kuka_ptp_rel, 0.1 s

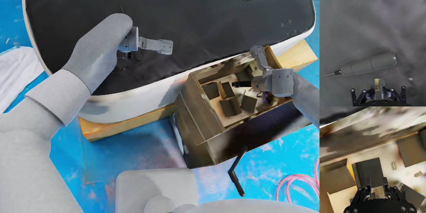R joints 40 50 -58 -82 91 46 -33, 514 -319 763, 43 -1 -90, 6 -100 3, 23. L joints -64 32 75 -70 10 29 -46, 621 156 857, 53 -14 -84, -84 3 -54, 10. Camera 154 193 1486, 33 -19 -92, -8 -98 17

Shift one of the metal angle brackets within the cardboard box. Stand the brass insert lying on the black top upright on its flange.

R: PTP_REL {A1 -0.83, A2 -0.15, A3 0.92, A4 0.06, A5 1.82, A6 -1.51, A7 -2.80}
R: GRIP(24.2)
L: PTP_REL {A1 -1.75, A2 -0.74, A3 2.05, A4 1.95, A5 1.82, A6 -2.48, A7 -2.18}
L: GRIP(0.0)
